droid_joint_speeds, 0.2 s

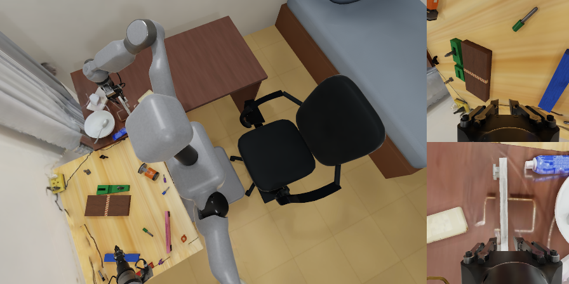R joints -42 -36 -22 103 16 23 -55, 229 -579 68, 0 0 -100, 99 16 0, 28. L joints 97 21 -55 -111 44 -37 -3, 469 178 131, 33 -62 -71, 26 78 -57, 18. Camera -7 210 1188, -13 -28 -95, -90 43 0

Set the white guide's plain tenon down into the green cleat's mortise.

[-0.04, 0.13, -0.08, 0.00, -0.14, -0.10, 0.14, 0.70, 0.00, 0.00, 0.00, 0.00, 0.00, 0.00, 0.00, 0.80]
